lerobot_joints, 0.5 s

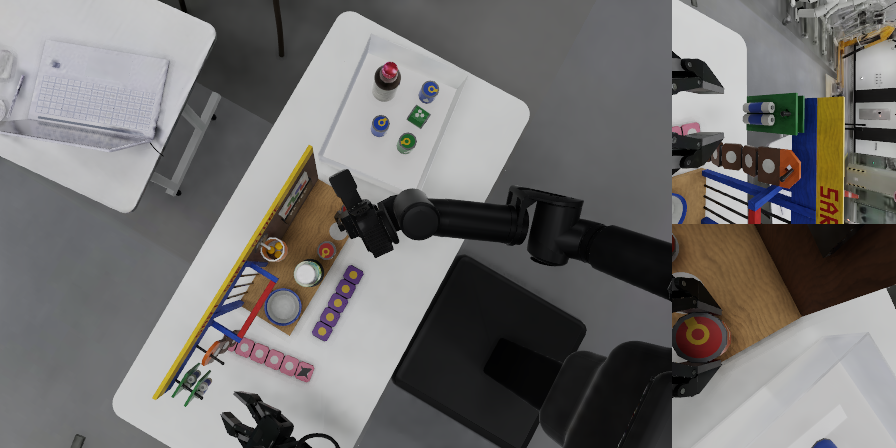R joints -34 -7 30 -65 -88 33 -78, 554 -134 50, 29 -19 -94, -53 -85 1, 45. L joints -4 51 -9 -111 64 34 26, 563 341 225, 89 -3 -45, -3 -100 1, 40. Camera 523 4 1151, 4 -8 -100, -88 -48 0
{"right_j1.pos": -34.5, "right_j2.pos": -6.8, "right_j3.pos": 30.3, "right_j4.pos": -65.1, "right_j5.pos": -88.1, "right_j6.pos": 32.9, "right_j7.pos": -77.7, "right_grip.pos": 42, "left_j1.pos": -4.4, "left_j2.pos": 51.2, "left_j3.pos": -9.0, "left_j4.pos": -110.9, "left_j5.pos": 63.9, "left_j6.pos": 33.8, "left_j7.pos": 26.1, "left_grip.pos": 38}

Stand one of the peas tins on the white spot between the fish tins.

{"right_j1.pos": -34.3, "right_j2.pos": -7.1, "right_j3.pos": 30.0, "right_j4.pos": -66.6, "right_j5.pos": -88.9, "right_j6.pos": 33.2, "right_j7.pos": -79.1, "right_grip.pos": 48, "left_j1.pos": -4.4, "left_j2.pos": 51.2, "left_j3.pos": -9.0, "left_j4.pos": -110.9, "left_j5.pos": 63.9, "left_j6.pos": 33.8, "left_j7.pos": 26.1, "left_grip.pos": 38}
